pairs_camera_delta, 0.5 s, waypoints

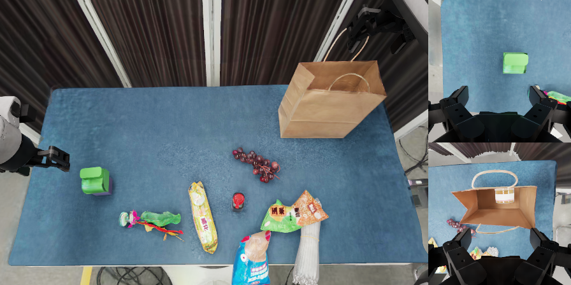R 332 -198 588, 0 38 92, 100 3 -1, 81. L -388 62 653, 2 39 92, 99 -11 2, 85. Camera 857, -2 -38 -92

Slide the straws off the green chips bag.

R: position x=+6 y=-7 z=+8 rotation rx=-0.3 ry=+1.4 rz=-0.6
